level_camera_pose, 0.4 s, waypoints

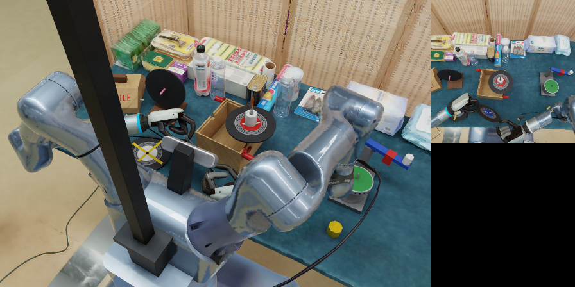R -11 771 576, -41 26 87, -78 40 -49, 18, tips -16 98 112, -35 114 138, -40 79 99, -55 78 85, -68 79 71. L -77 797 698, 62 29 -73, 77 -40 50, 5, tips -8 100 108, 11 107 141, 17 79 86, 33 80 75, 51 81 70. Camera 963, 0 76 65, 100 0 0
R497693394459526587422540451018t500500500i500500500m500500500r500500500l500500500 L481699425562529427577460550005t500500500i500500500m500500500r500500500l500500500

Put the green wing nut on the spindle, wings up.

R509683387459527587422540451025t500500499i500499500 L481699427562525425578467554000i500501500
